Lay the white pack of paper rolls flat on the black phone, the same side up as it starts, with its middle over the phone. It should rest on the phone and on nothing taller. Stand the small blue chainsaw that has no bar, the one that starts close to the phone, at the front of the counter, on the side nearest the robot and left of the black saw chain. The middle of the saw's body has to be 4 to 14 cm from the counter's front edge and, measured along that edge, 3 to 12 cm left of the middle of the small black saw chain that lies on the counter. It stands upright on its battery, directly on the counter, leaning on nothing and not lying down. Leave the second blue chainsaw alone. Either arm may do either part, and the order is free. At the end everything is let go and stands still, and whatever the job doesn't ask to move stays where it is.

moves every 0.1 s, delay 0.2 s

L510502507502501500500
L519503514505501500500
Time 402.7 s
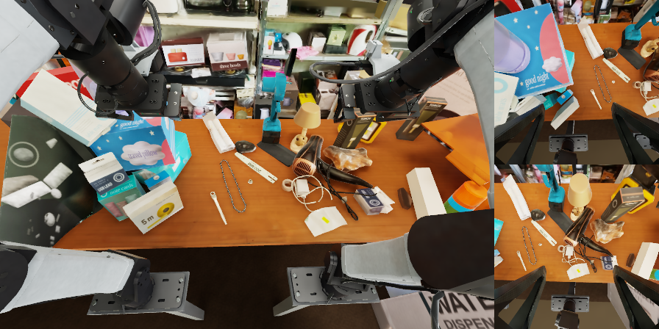C550 R564566337496588547600500510098 L451564334499587549600500501098

L529505523508501500500
L531507529509499500500
L532506533511498500500
L521503527509497500500
L521501527510496499500
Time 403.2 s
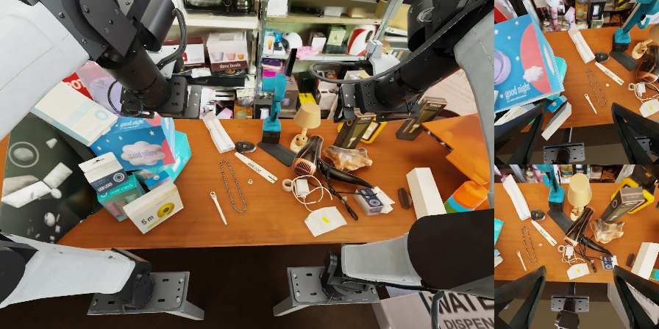C550 R564566337496588547600500510098 L463566340503584554600500495098

L523501529511497499500
L529504532512497499500
L524505526509498500500
L523505528510497500500
L524503530511497499500
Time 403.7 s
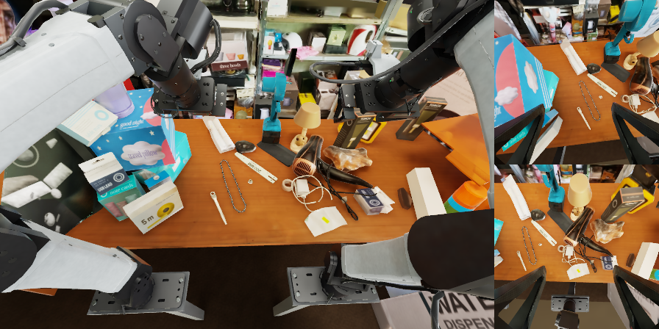C550 R564566337496588547600500510098 L474569349505578563600500493098

L529505533512498499500
L524505527510498499500
L523506528510498499500
L524505530511498499500
L530507534513499499500
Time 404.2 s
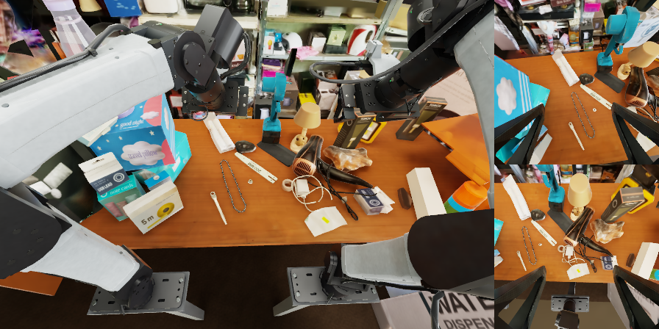C550 R564566337496588547600500510098 L484572357506572569600500492098

L524507528510499500500
L523508528510499500493
L524505530512499499493
L529507534513499500500
L524507527510500501500
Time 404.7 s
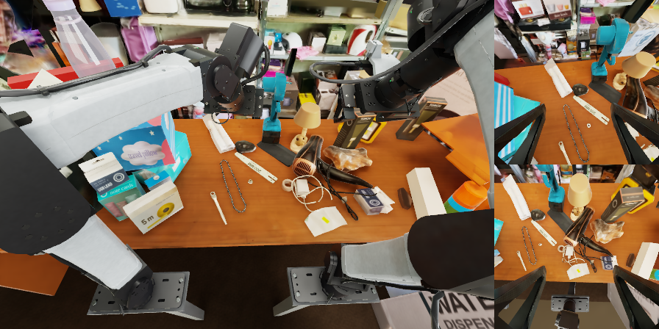C550 R564566337496588547600500510098 L495576368507563577600499491092

L524508528510500501500
L524504530512500500500
L529504534514500499500
L524502527511500499500
L526500528512500499492
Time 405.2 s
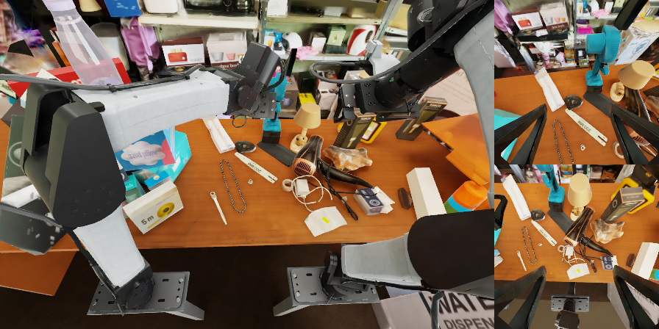C550 R564566337496588547600500510098 L504582376508557582599500490092

L527495531514500498492
L532494536515501498500
L525496529512500499500
L524497527512500499500
L523495525512500499500
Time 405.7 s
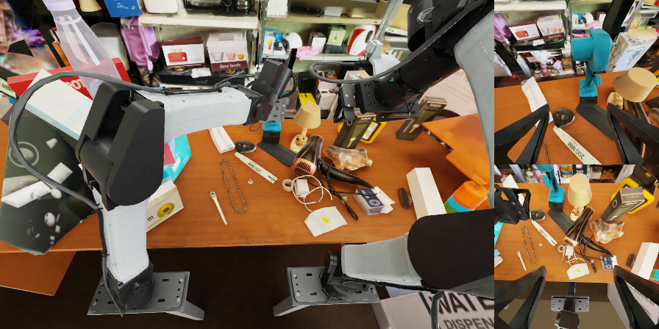C550 R564566337496588547600500510098 L516589387511548587599501487084

L524494526512500498500
L521496523511500499500
L517496519509500499500
L511493514507500499500
L510492513507499499495
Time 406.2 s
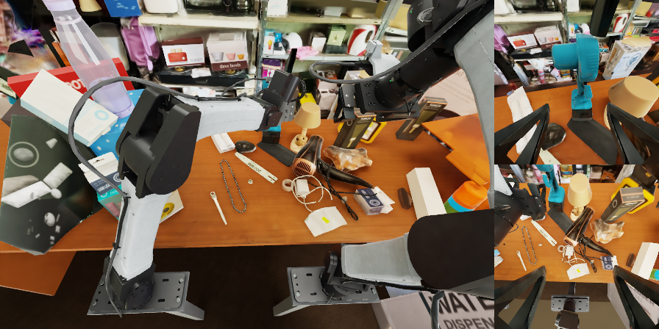C550 R564566337496588547600500510098 L523592394512540591599502486084

L510492511507499499495
L510495512506499499500
L510498510505500500500
L509498510505500500500
L509497510505500500500
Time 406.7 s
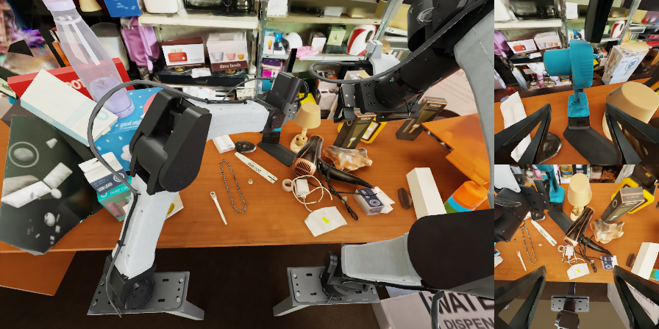C550 R564566337496588547600500510098 L526592398513536592599501485080

L509496509505499500500
L507496507504499500500
L505496505503499500500
L503495504
L502495504
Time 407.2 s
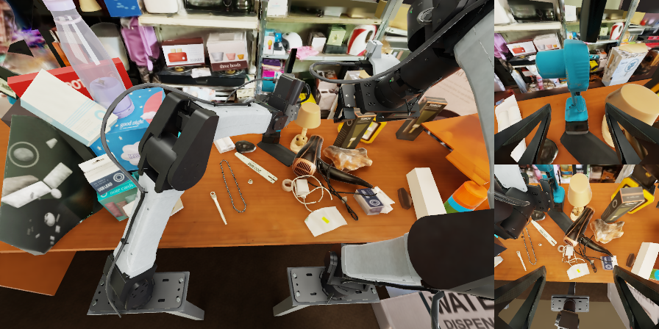C550 R564566337496588547600500510098 L528593399514534593599502485080

L502496504
L502497504
L502497504
L501498502
hold
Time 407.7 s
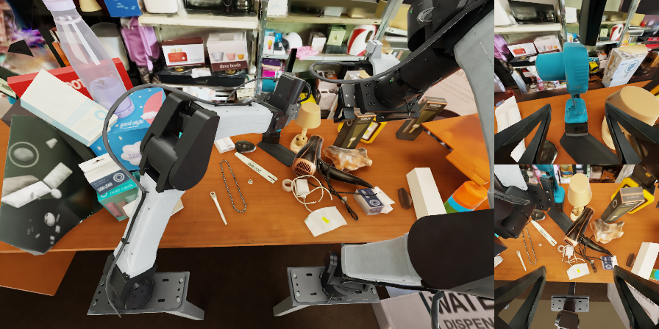C550 R564566337496588547600500510098 L529592400513533594599502486080

hold
hold
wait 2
L502505509500501500493
L503509519500501499493
L504512525500502499489
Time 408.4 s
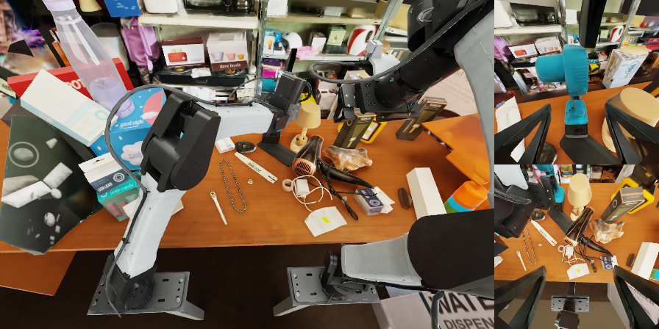C550 R564566337496588547600500510098 L529592401513532594599502486077

L503514525499502500493
L499511523
L498507518
L498506513498502501495
L499508510497502501495
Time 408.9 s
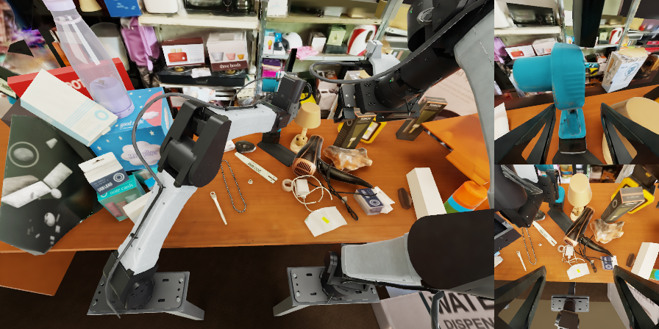C550 R564566337496588547600500510098 L532595409513529595599501486066

L499511510497502502500
L498512510496502502500
L497513510496502502500
L497512510496501502500
L496511508496501502500
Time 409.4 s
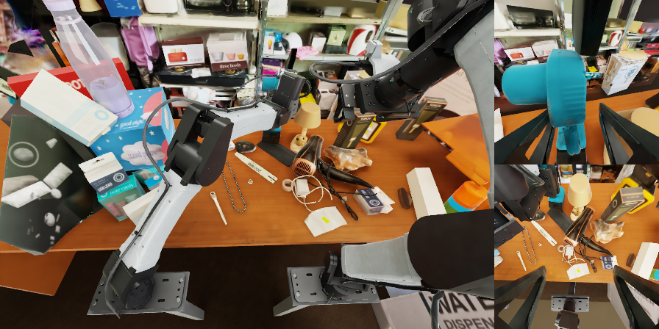C550 R564566337496588547600500510098 L533594413514528595599500485062

L496510505496501502460
L495508502496501502460
L498508501497502501460
L499508500497502501465
L499508500497502501465
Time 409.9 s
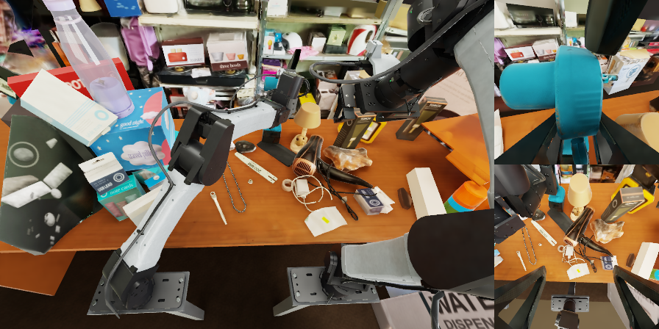C550 R564566337496588547600500510098 L532595415513529595599501486036

L499508500497502501465
L499507500497502501490
L499507500497502501490
L499507499497501501490
L499507499497501501490
L500507498
